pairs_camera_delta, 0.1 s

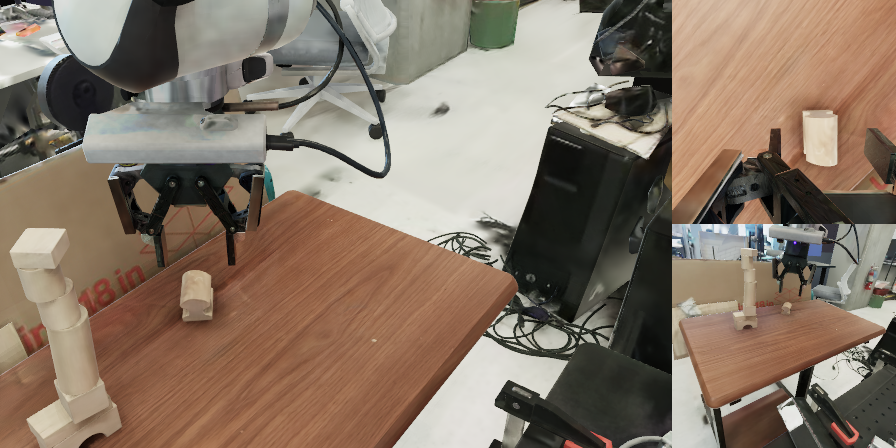R -138 32 669, -1 86 50, -100 2 -7, 64. Camera 481, 0 -83 -55

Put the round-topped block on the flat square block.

position x=-11 y=+4 z=+27 rotation rx=+3.5 ry=-2.9 rz=-3.0 grip=-1
